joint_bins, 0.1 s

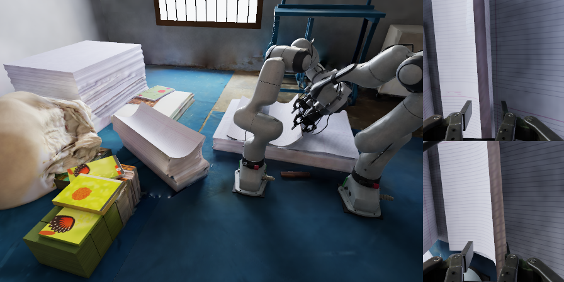R joints 34 -23 13 -164 67 151 -10, 272 54 180, 3 53 -85, -3 -84 -53, 44. L joints -27 21 -10 -108 30 105 -49, 497 50 173, 2 54 -84, -4 -84 -54, 44. Camera -1055 219 938, 80 21 -56, 25 -97 -1

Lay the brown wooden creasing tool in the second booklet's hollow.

128 128 128 128 128 128 128 128 128 128 128 128 128 128 128 128
